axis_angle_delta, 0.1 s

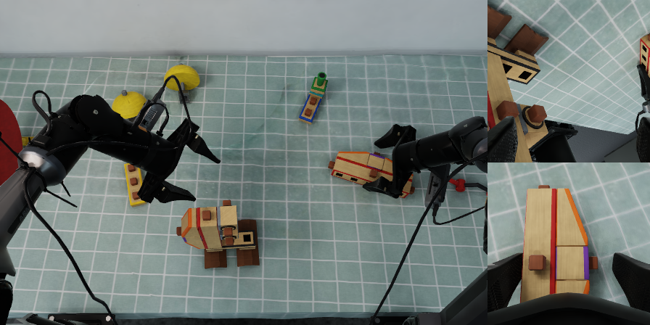R 351 -280 20, 18 47 -86, 94 -34 1, 98. L 260 75 184, -5 -64 -77, 73 -55 41, 69. Camera -7 -3 852, 40 0 -92, 1 -100 0

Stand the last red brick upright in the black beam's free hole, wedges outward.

right position: 1.0 -1.0 -0.4; rotation: -0.67 -0.57 -0.48 4.1; gripper: 9.9
left position: 0.0 0.0 0.0; gripper: 7.0
